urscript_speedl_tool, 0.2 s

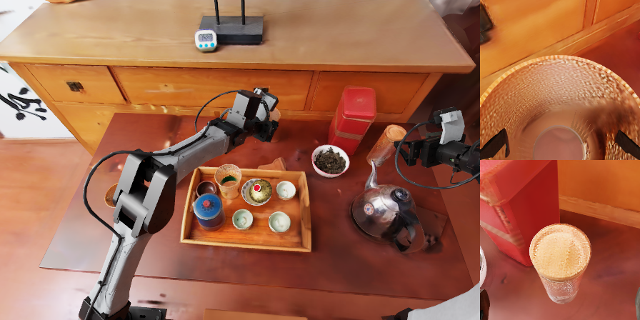R 458 543 421, -24 54 81, 96 1 27, 97. L 67 602 555, 48 57 67, 80 2 -60, 71. Camera 698, -2 83 56, 100 3 0

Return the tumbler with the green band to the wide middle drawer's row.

speedl(in_tool([0.000, 0.000, 0.000, 0.00, 0.00, 0.00]), a=5) # right
rq_move(0) # right
speedl(in_tool([-0.033, 0.022, 0.108, 0.00, -0.01, -0.03]), a=5) # left
rq_move(83) # left
